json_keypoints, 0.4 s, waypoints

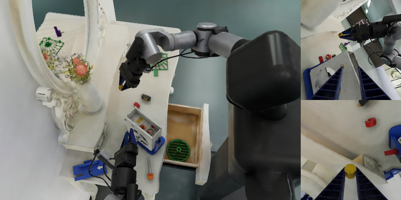R 497 -252 165, 37 9 -92, -59 79 -16, 23. L 417 -17 217, 14 -99 -8, -53 -14 84, 36. Camera 280 334 1124, 7 -49 -87, -99 -14 0
{"right": {"points": [452.1, -262.7, 275.9, 509.7, -269.3, 168.7, 483.9, -235.1, 161.5]}, "left": {"points": [400.2, 101.7, 226.3, 402.6, -20.7, 240.3, 432.1, -12.8, 193.5]}}

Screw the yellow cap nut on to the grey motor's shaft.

{"right": {"points": [424.1, -248.2, 353.7, 482.2, -231.1, 249.6, 465.4, -222.0, 243.6]}, "left": {"points": [428.6, 60.1, 292.9, 426.5, -61.2, 314.5, 452.5, -57.5, 264.6]}}
